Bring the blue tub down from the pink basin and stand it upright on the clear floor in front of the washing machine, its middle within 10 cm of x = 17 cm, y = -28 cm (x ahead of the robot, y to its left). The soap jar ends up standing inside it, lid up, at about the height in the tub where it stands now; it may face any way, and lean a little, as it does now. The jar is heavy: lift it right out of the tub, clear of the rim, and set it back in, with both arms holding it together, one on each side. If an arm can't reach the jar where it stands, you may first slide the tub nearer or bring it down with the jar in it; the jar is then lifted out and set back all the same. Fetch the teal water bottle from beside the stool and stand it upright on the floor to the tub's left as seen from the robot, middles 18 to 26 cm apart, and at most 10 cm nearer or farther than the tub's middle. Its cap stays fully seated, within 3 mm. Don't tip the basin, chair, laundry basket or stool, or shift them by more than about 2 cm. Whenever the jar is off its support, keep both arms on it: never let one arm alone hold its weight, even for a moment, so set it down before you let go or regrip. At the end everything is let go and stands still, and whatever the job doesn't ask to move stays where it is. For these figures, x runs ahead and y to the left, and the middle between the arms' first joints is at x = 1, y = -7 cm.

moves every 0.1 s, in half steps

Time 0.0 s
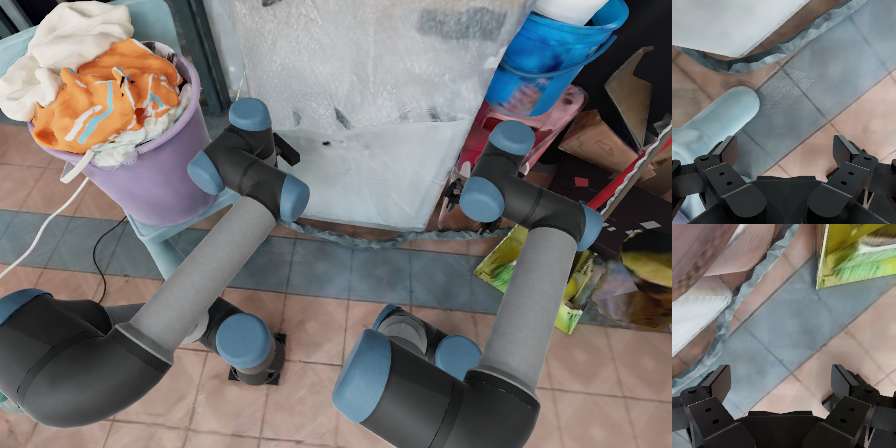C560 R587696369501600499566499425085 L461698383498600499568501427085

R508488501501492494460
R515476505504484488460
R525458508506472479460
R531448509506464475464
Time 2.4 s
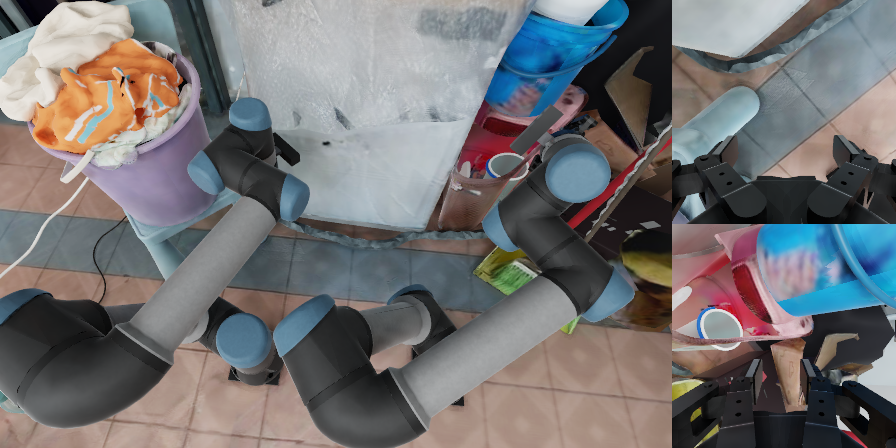C560 R620636385540552576547418531034 L461698383498600499568501427085

R519458521509458469500
R519458521509458469500
R516460523507458469500
R516460523507460471500
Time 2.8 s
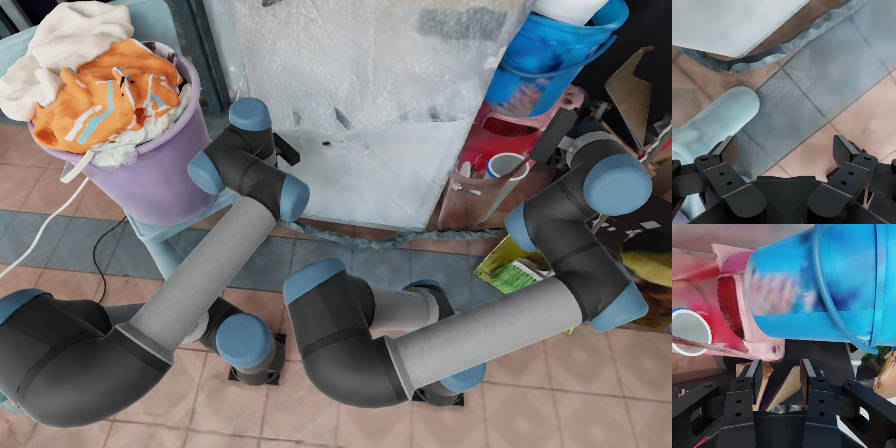C560 R623628389527540588521409535034 L461698383498600499568501427085

R516460525507460471500
R518462525507460471500
R518462523509458471500
R518462523509458471500
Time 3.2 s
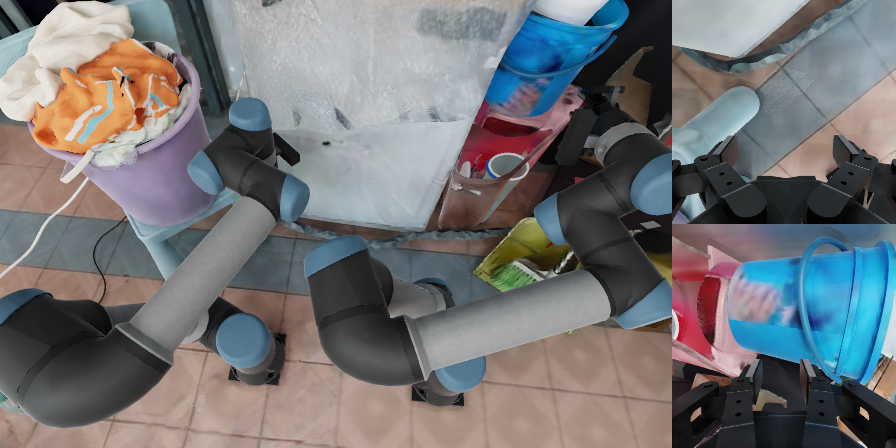C560 R626621393510532594494406533034 L461698383498600499568501427085

R519460521509460471500
R517462521507462471500
R515468517506468477500
R512476514505474481500
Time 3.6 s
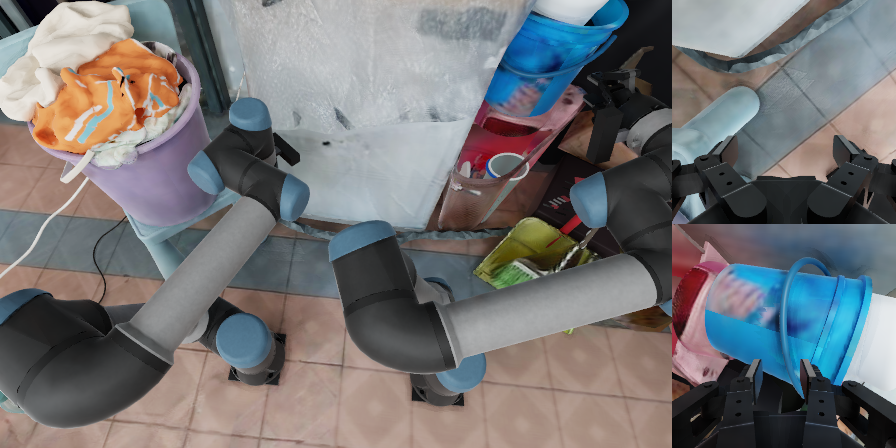C560 R628614397493528596472407525034 L461698383498600499568501427085

R507488509504486490500
R501496504501494496500
hold
hold
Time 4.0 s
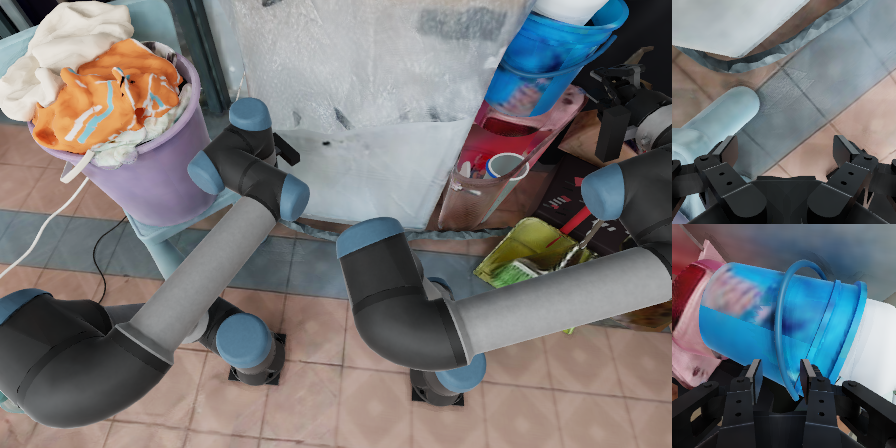C560 R629613397490527596468408523034 L461698383498600499568501427085

hold
hold
R497512528500492498500
R497522556500486498500
R493528576501482496500
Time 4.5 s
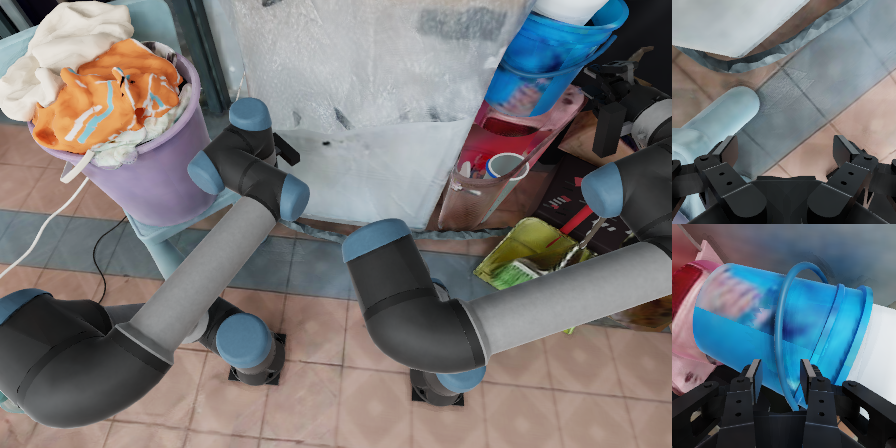C560 R629615404485527595465408520034 L461698383498600499568501427085

R494528574500484498500
R491524563500490498500
R491522553
R491514539
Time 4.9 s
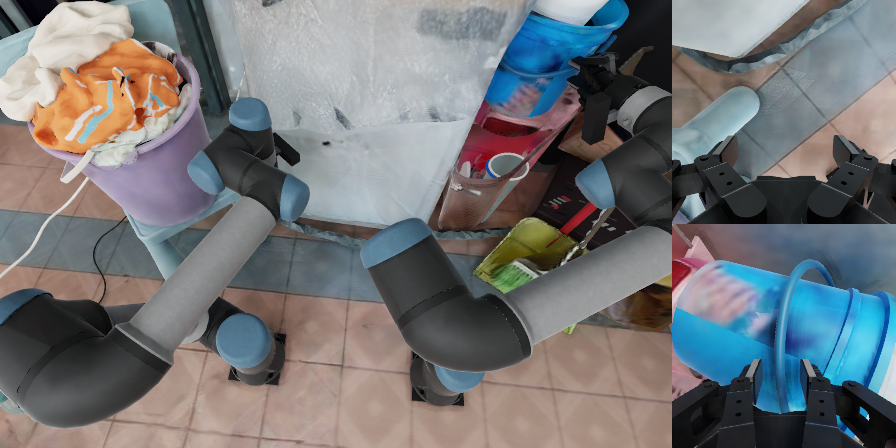C560 R627619415480527594463409518034 L461698383498600499568501427085

R495512530
R497508516
R499506506
R500504500
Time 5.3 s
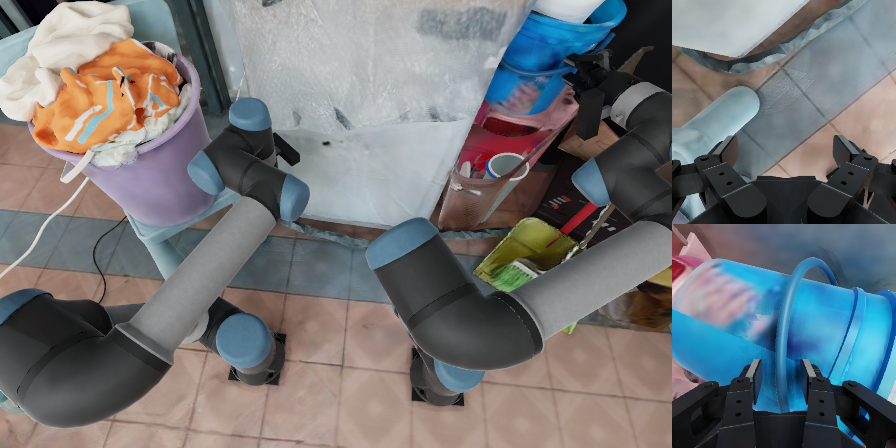C560 R626619418480527594463409518034 L461698383498600499568501427085

R500504500
R500504500
hold
hold
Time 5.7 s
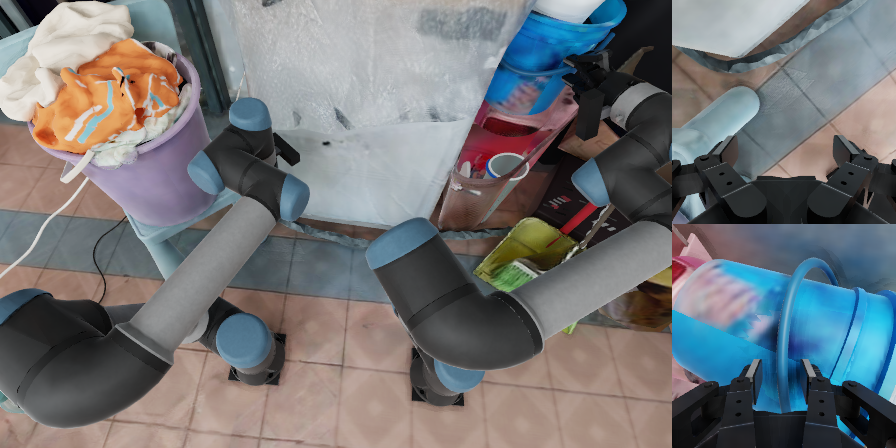C560 R626620418480527594463409518034 L461698383498600499568501427085

hold
hold
R500502500500500500466
R500502500500500500466
R500502500500500500467
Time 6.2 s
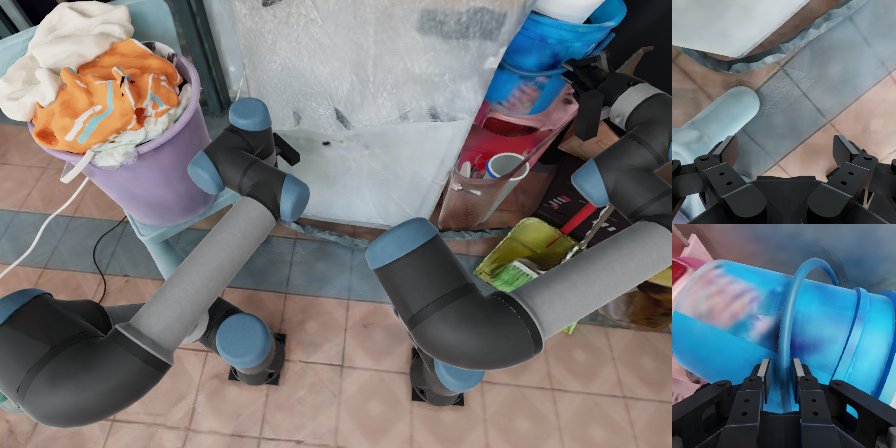C560 R626620418480527594463409518015 L461698383498600499568501427085

R500502500500500500481
R498498498500504500489
R494500497500510500489
R487500494500520502489
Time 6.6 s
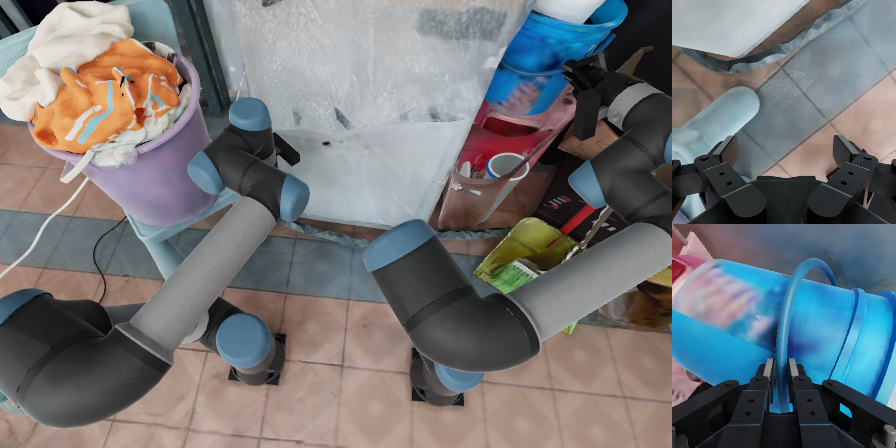C560 R626619417483527595464409519011 L461698383498600499568501427085

R479502492502526502490
R475500492502528500490
R475500494502528500490
R476500496500530500490
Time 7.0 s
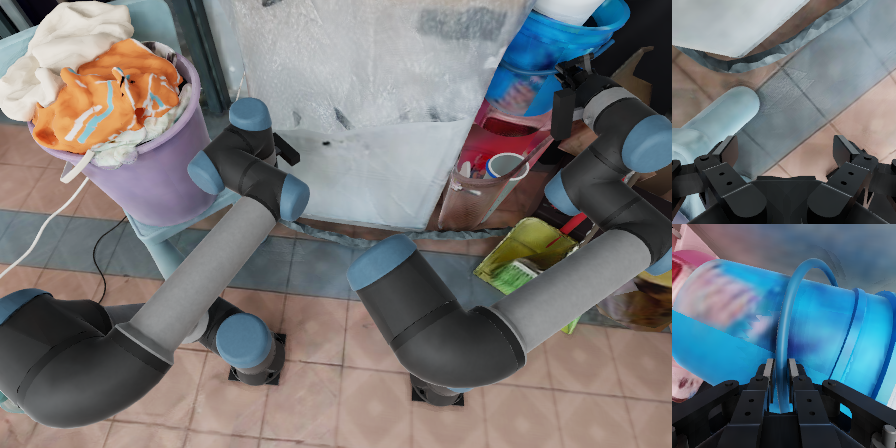C560 R622620416500526597467409525011 L461698383498600499568501427085

R474502496502530502490
R474502498500530502490
R474502498502528500490
R475500502500530500490
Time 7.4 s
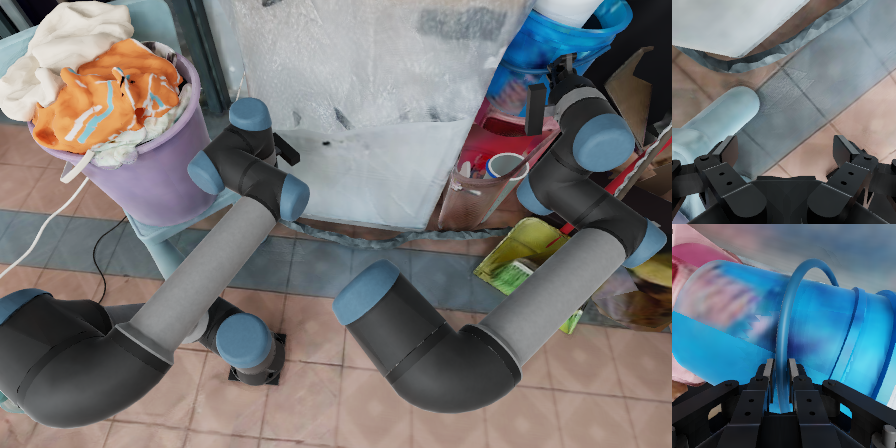C560 R617620416519526595473409530011 L461698383498600499568501427085

R475502502502530500490
R481500503500524502490
R486500502502516500490
R494500501500506500490
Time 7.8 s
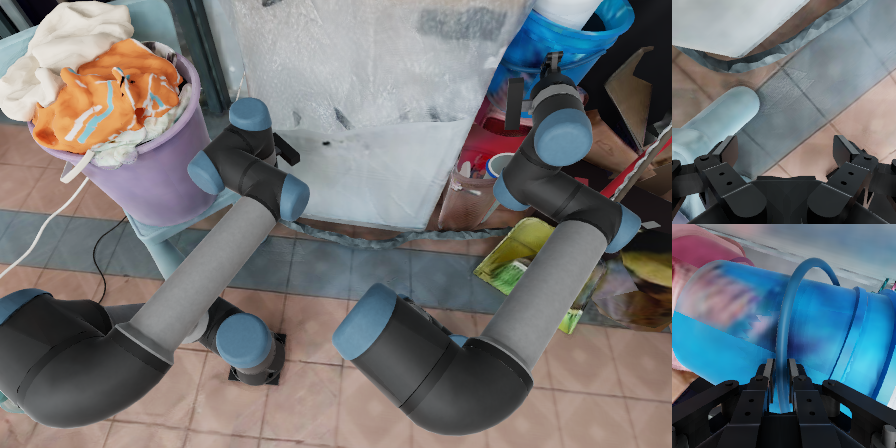C560 R614620416532525591477408533011 L461698383498600499568501427085

R496500501
hold
hold
hold
hold
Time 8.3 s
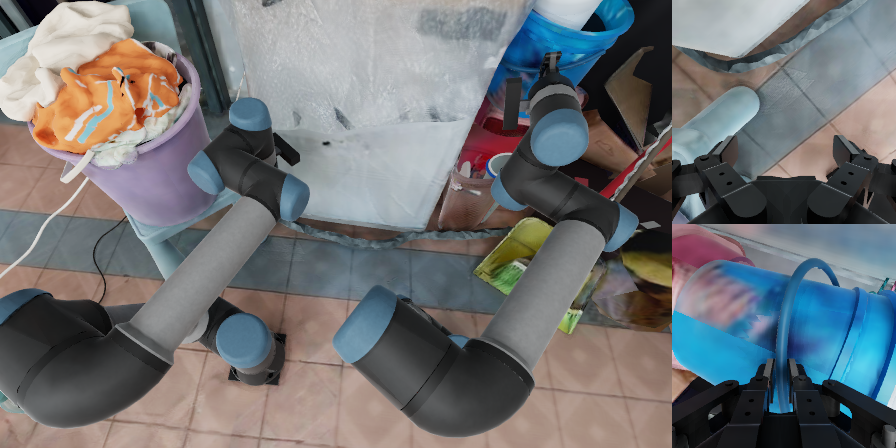C560 R614620416532525591477408533011 L461698383498600499568501427085

R500500500500500502523
R500500500500500502523
R500500500500500500523
R500498500500500498515
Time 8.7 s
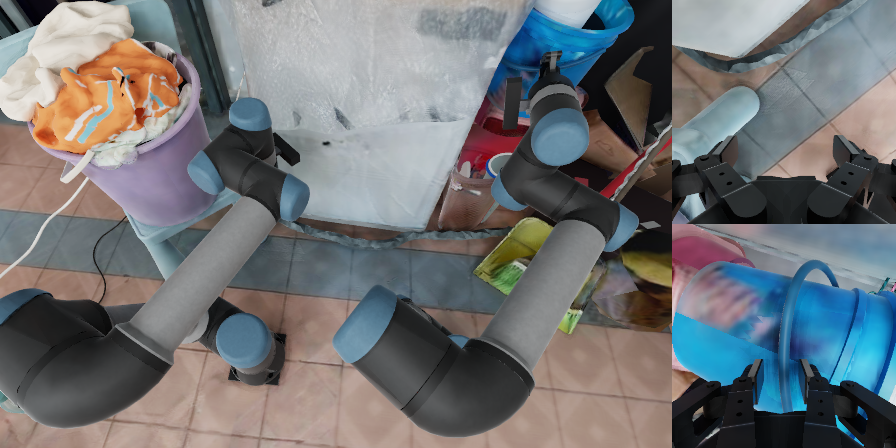C560 R614620416532525591478408533033 L461698383498600499568501427085

hold
hold
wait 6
R491494478
R485488455
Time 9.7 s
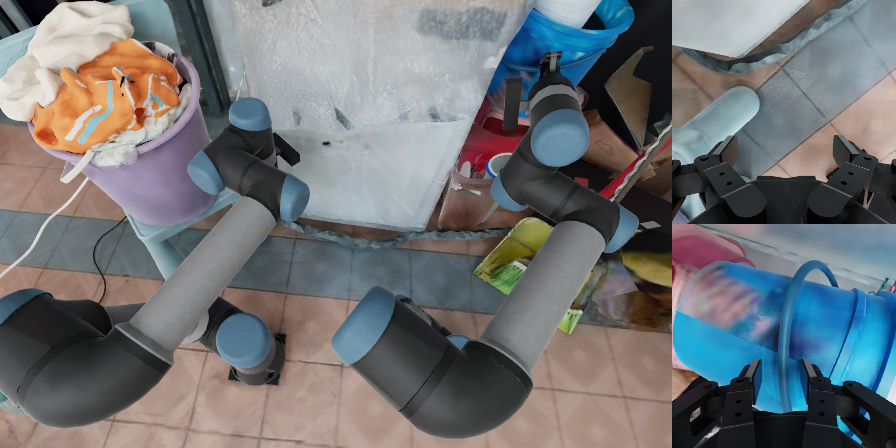C560 R613620414532525591477408533034 L461698383498600499568501427085

R493472444496498501500
R509462449489494502500
R541446470477488502500
R565436489469484501500
